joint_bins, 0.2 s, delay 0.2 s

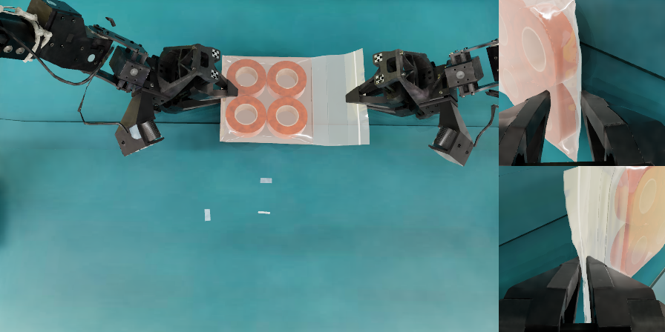R joints -49 10 56 -72 -40 -60, 181 -150 34, 0 79 -61, -1 61 79, 1. L joints 36 18 38 74 -28 43, 183 48 34, -1 -76 -65, 0 65 -76, 21. Camera -164 5 797, 30 0 -95, 1 -100 0

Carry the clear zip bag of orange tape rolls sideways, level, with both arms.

128 127 128 127 128 129 0 128 128 128 127 128 128 0
